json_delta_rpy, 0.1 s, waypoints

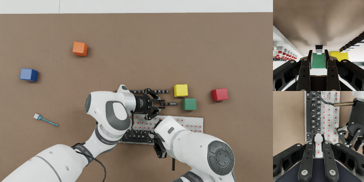R 365 -56 129, 2 35 -94, 100 -6 0, 15. L 489 -105 24, 0 -82 -58, 100 1 0, 28. Camera 457 4 867, 11 0 -99, -1 -100 0

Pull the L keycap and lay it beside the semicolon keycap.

{"right": {"position": {"x": 0.0, "y": -2.0, "z": -4.0}, "rotation": {"roll": -0.1, "pitch": -0.1, "yaw": -0.4}, "grip": 0.00}, "left": {"position": {"x": -0.2, "y": 5.3, "z": 13.2}, "rotation": {"roll": 0.0, "pitch": 0.1, "yaw": 0.0}, "grip": 0.31}}
